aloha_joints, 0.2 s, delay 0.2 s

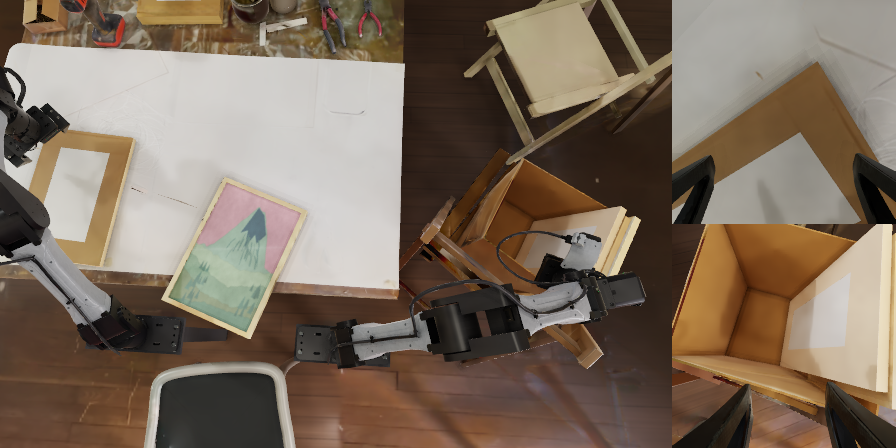R joints -75 126 93 -36 -27 -55, 199 -691 60, 53 -21 -83, -28 -96 6, 51. L joints 29 131 112 -61 -8 -22, 416 491 75, 9 21 -97, 79 -62 -6, 98. Camera 20 -223 1039, 24 2 -97, 6 -100 -1
[0.513, 2.285, 1.963, -1.061, -0.143, -0.376, 1.00, -1.313, 2.192, 1.632, -0.629, -0.472, -0.962, 0.52]

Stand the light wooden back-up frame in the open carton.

[0.540, 2.346, 2.079, -1.084, -0.192, -0.561, 1.00, -1.218, 1.939, 1.407, -0.637, -0.462, -0.891, 0.53]
